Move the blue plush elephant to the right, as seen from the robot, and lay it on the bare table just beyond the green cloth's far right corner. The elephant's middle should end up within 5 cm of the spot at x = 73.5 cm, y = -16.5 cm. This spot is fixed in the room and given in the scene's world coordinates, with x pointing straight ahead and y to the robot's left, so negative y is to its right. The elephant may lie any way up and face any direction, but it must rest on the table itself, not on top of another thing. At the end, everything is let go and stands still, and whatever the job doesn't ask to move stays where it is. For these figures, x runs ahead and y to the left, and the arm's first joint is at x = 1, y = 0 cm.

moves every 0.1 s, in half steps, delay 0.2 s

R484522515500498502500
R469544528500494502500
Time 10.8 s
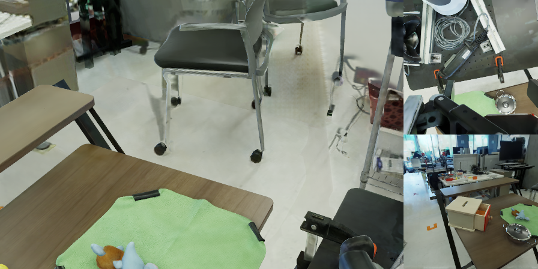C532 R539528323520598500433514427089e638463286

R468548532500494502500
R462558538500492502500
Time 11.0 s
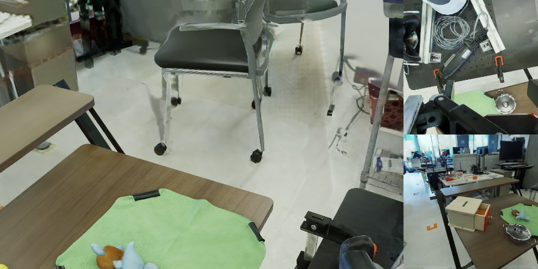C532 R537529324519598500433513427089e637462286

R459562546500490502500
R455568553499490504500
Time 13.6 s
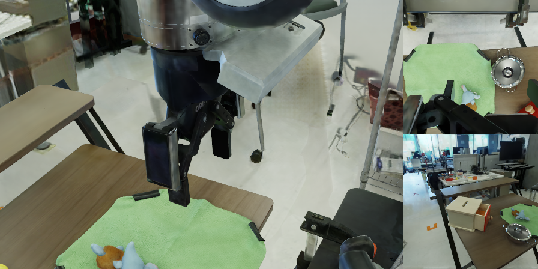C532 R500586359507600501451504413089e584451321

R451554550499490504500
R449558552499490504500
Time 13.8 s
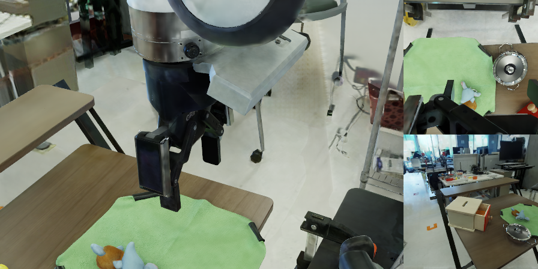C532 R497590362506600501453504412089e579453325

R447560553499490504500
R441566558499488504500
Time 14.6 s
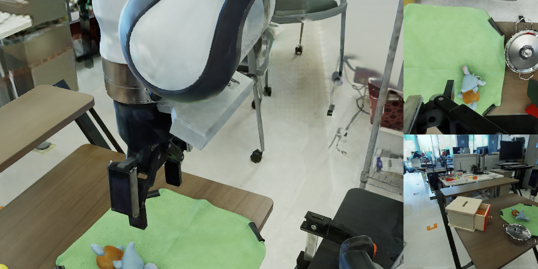C532 R484608373502600500459501409089e563463339

R448560554501492504500
R447558553501492504500
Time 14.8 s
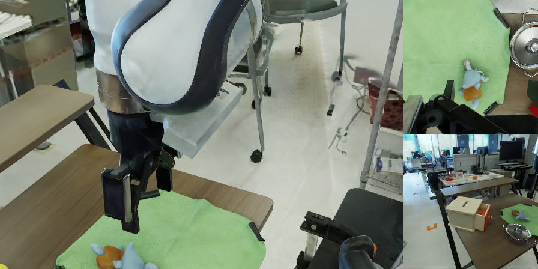C532 R482611375502600500460500408089e560466342

R451554550501494502500
R464538539
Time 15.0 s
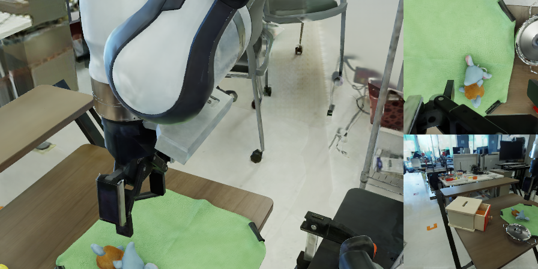C532 R479616378501600499462500408089e556471345

R467532535
R472526532
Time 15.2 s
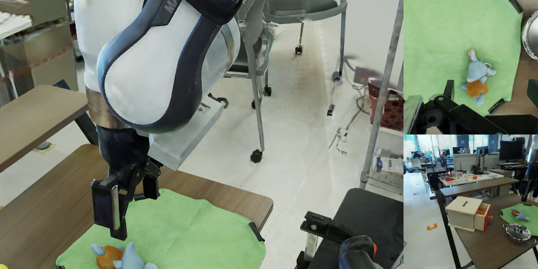C532 R476620381501600499462500407089e554474347

R474522531
R477520529
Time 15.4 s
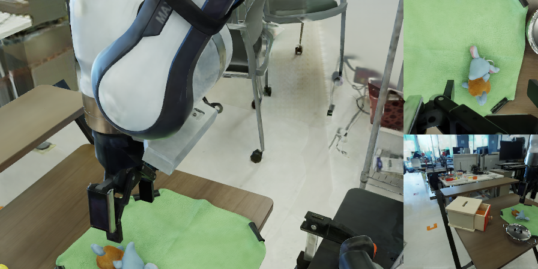C532 R475622382501600499462499407089e552476349

R480518526
R480516524
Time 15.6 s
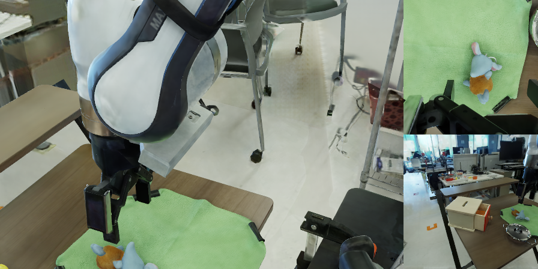C532 R474623383501600499462499407089e551478349

R482514525
R482514523
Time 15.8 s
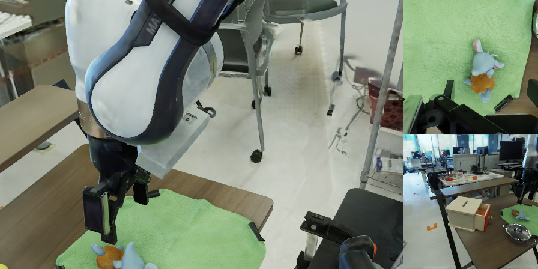C532 R472625384500600499462499407089e550479350

R485512521
R490508518
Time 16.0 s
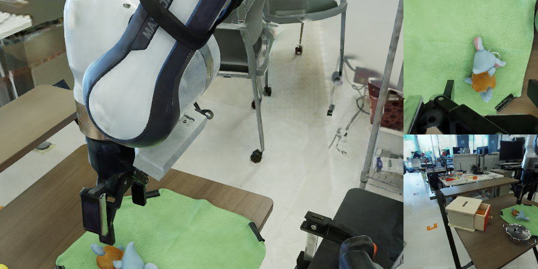C532 R472626385500600499462499407089e549480351

R492504517
R494500515
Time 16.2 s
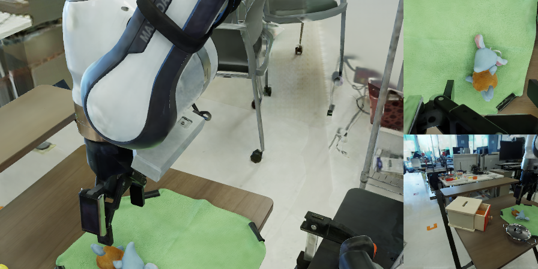C532 R471627385500600499462499408089e549481351

R495498513
R495498513
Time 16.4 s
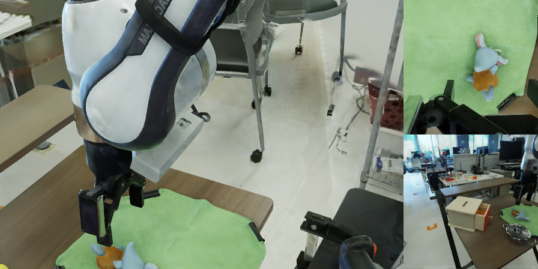C532 R471627385500600499462499408089e549482352

R495498513
R498500510
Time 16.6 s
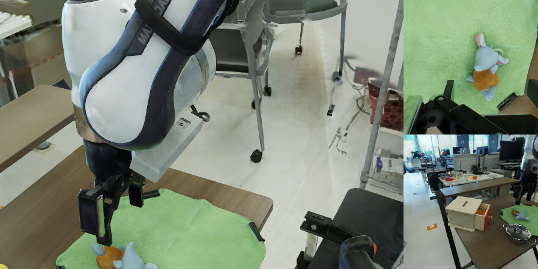C532 R470627386500600499462499407089e548482352

R499500506
hold
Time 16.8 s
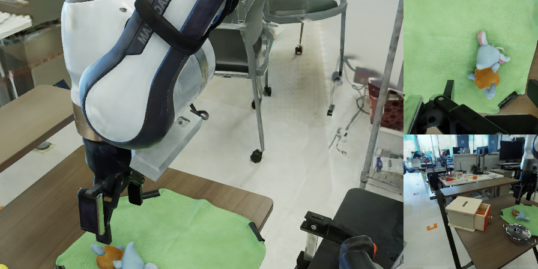C532 R470627387500600500463500407089e548482352

hold
hold
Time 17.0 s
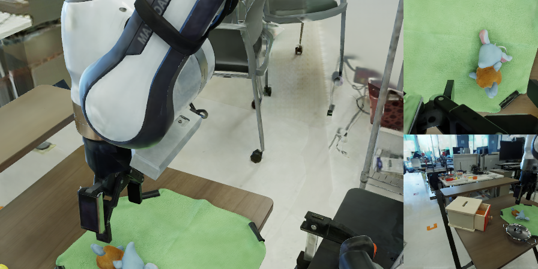C532 R470627387500600500463500407089e548482352

hold
hold
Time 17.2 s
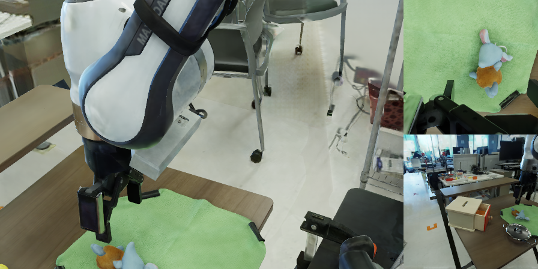C532 R470627387500600500464500407089e548482352

hold
hold
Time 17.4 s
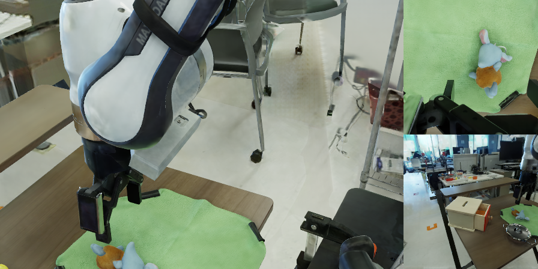C532 R470627387500600500464500407089e548483352

R495522497
R490544491
R486572491
R481592492
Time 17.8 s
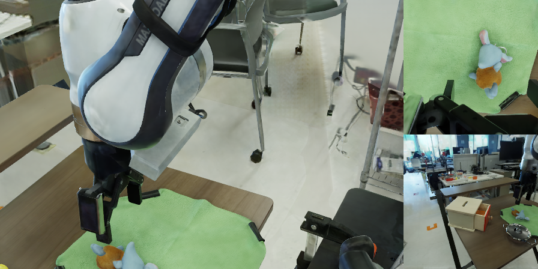C532 R470628387501600500464500407089e547484352

R480582497
R481582502
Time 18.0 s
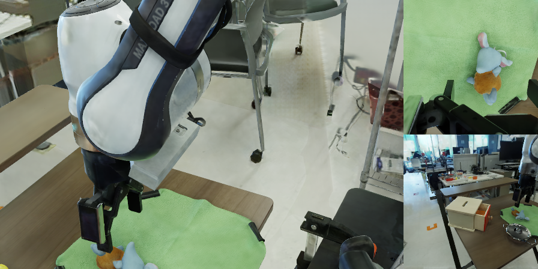C532 R470634385502600499465500406089e545487352

R483576504501502504500
R485554505503504505460
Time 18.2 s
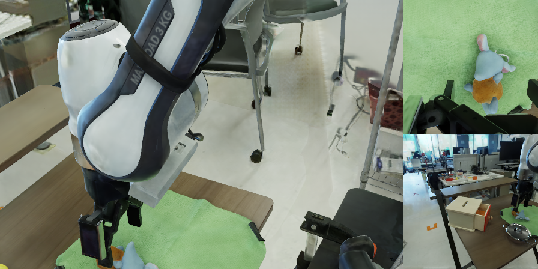C532 R469640385503600499465500406089e543491353

R485534505503504507460
R485514505503504507460
